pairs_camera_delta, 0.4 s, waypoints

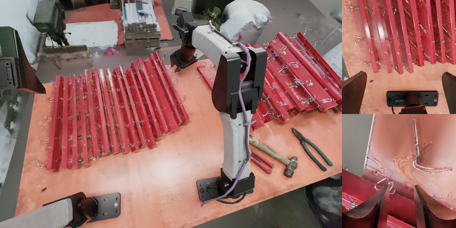R 22 -228 670, -11 6 99, 51 86 1, 29. L -325 -52 284, -10 -3 99, 99 -9 10, 87. Camera 553, 6 -42 -90

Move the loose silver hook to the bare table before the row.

R: position x=+20 y=-8 z=+11 rotation rx=+0.8 ry=+3.8 rz=-3.4 grip=+1 | L: position x=+0 y=+0 z=+0
